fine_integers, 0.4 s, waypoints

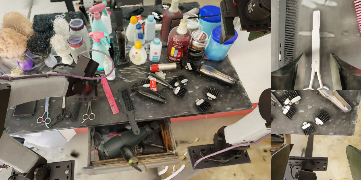R 276 -352 304, 45 2 -89, 2 -100 -1, 87. L 282 150 17, 48 -2 -88, -4 -100 0, 36. Camera -127 2 709, 53 -6 -85, -11 -99 0
27578,-35184,30370,-30457,-355,-7170,8700,28213,15016,1732,30349,-617,7750,3625

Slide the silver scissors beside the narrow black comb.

27577,-35182,30373,-30456,-356,-7171,8700,27848,15245,1164,30489,-739,7509,0
